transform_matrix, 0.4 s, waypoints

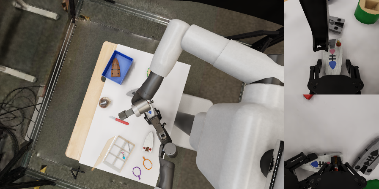R 323 -42 50, -1 0 -100, 68 -73 0, 6. L 266 -17 48, 52 -58 -63, -74 -67 1, 64. Camera 325 -62 927, 2 -6 -100, -97 -25 -1
right matrix: 0.729 0.684 -0.011 0.323 0.684 -0.729 -0.005 -0.042 -0.011 -0.004 -1.000 0.050; gripper: 0.006
left matrix: 0.426 -0.741 0.519 0.266 -0.460 -0.672 -0.580 -0.017 0.779 0.009 -0.627 0.048; gripper: 0.064

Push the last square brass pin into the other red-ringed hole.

right matrix: 0.732 0.682 -0.016 0.320 0.682 -0.732 -0.011 -0.046 -0.019 -0.003 -1.000 0.045; gripper: 0.000
left matrix: 0.425 -0.741 0.520 0.263 -0.459 -0.672 -0.581 -0.015 0.780 0.008 -0.626 0.058; gripper: 0.068
